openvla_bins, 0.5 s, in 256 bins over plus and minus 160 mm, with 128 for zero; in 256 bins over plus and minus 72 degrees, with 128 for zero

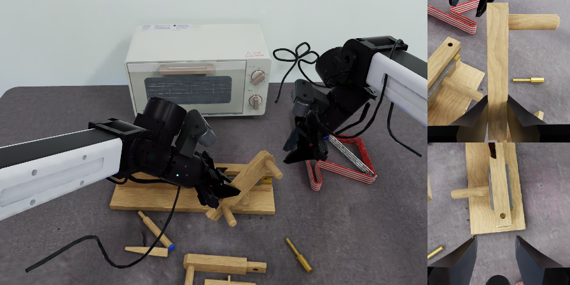R 150 22 665, -52 63 58, 15 -60 79, 37. L 32 84 606, 79 37 50, 32 45 -83, 18. Camera 606, 0 -73 -69

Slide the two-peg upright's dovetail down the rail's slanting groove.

85 127 83 124 82 150 105 112 113 133 139 143 120 0
